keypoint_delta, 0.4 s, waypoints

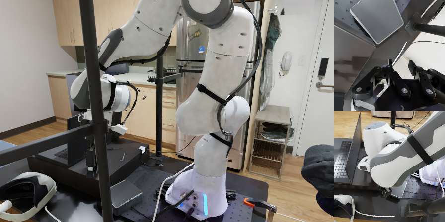R -263 428 636, -11 93 -35, 13 -34 -93, 44. Camera 574, 0 30 95, 100 0 0

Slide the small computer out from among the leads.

R474567474527502504575510530
